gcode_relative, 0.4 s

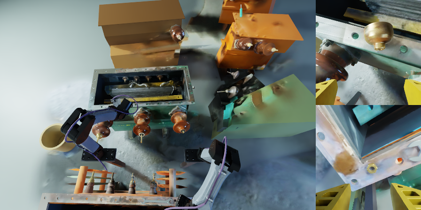R -252 -189 868, 1 0 -100, 47 88 1, 42. L 300 236 793, 51 32 -80, 39 -91 -11, 72. Camera -145 -42 1767, 45 0 -89, 1 -100 1

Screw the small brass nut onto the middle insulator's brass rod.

T1 G91 G1 X0.0 Y0.0 Z0.0 A0.0 B0.0 C0.0 S41.3
T2 G91 G1 X-0.5 Y0.1 Z-0.6 A0.4 B-0.2 C0.1 S72.7
